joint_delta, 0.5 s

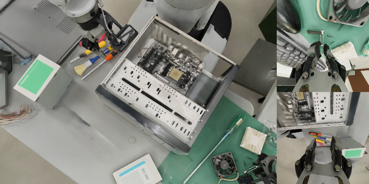R joints 21 -44 -19 -120 0 -8 62, 329 -81 236, 5 31 -95, 99 -15 0, 49. L joints 38 -28 -21 -59 29 -36 -53, 372 544 23, 0 1 -100, -57 -82 -1, 7. Camera 539 153 862, -22 -13 -97, -50 86 0

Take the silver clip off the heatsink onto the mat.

R484537513505484471490501 L502486500524498502507493
